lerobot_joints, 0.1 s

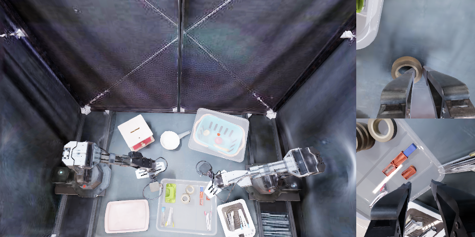R joints 9 -12 39 -2 54 55, -50 -179 97, 0 13 -99, 71 -69 -9, 27. L joints 5 10 33 0 48 74, 36 142 16, 0 2 -100, -35 94 2, 11. Camera -222 1 1250, 44 0 -90, 2 -100 1
{"right_j1.pos": 9.5, "right_j2.pos": -11.8, "right_j3.pos": 39.0, "right_j4.pos": -1.9, "right_j5.pos": 54.0, "right_j6.pos": 55.3, "right_grip.pos": 43, "left_j1.pos": 5.2, "left_j2.pos": 10.0, "left_j3.pos": 32.6, "left_j4.pos": 0.1, "left_j5.pos": 48.0, "left_j6.pos": 74.0, "left_grip.pos": 18}

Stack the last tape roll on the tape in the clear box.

{"right_j1.pos": 7.5, "right_j2.pos": -13.3, "right_j3.pos": 39.5, "right_j4.pos": -1.1, "right_j5.pos": 56.0, "right_j6.pos": 31.7, "right_grip.pos": 51, "left_j1.pos": 5.2, "left_j2.pos": 5.0, "left_j3.pos": 29.2, "left_j4.pos": 0.0, "left_j5.pos": 55.8, "left_j6.pos": 74.1, "left_grip.pos": 0}
